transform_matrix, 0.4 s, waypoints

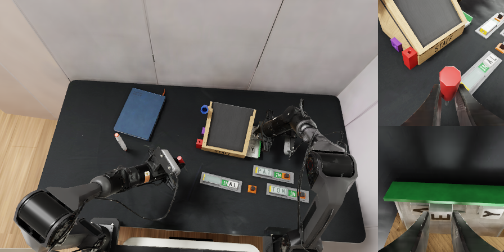R 401 -238 41, 9 32 -94, -99 16 -4, 21. L 241 57 142, 42 -73 -54, -80 -58 16, 14. Camera -15 18 1012, 41 2 -91, 5 -100 1
right matrix: -0.133 -0.987 0.093 0.401 -0.933 0.156 0.324 -0.238 -0.335 -0.043 -0.941 0.041; gripper: 0.021
left matrix: 0.430 -0.799 0.420 0.241 -0.363 -0.579 -0.730 0.057 0.827 0.162 -0.539 0.142; gripper: 0.014

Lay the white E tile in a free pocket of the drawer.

right matrix: -0.145 -0.987 0.066 0.384 -0.896 0.159 0.415 -0.230 -0.420 0.001 -0.908 0.053; gripper: 0.015
left gripper: 0.000
